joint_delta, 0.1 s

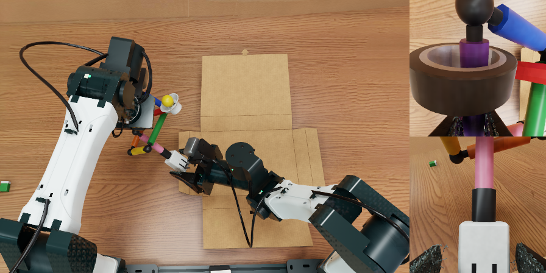R joints 44 99 32 47 -26 -3, 256 94 108, 31 90 -31, 93 -35 -9, 52. L joints -13 94 90 -73 -3 -9, 332 182 199, 22 0 -98, -7 -100 -2, 14. Camera 20 33 895, 36 0 -93, -3 -100 -1

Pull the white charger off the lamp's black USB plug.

R498501500496499499496 L500500500500500500486
